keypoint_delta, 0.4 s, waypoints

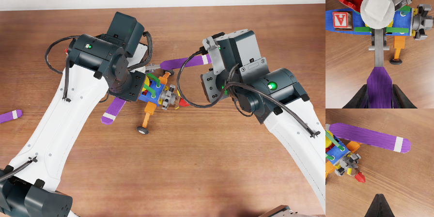R 113 646 326, -23 82 53, 92 0 39, 0. L -94 669 307, 4 97 22, 94 4 -34, 25. Camera 904, -1 93 36, 100 1 0

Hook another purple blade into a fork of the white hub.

R500500500500500500500500500 L500502502477500507523502490
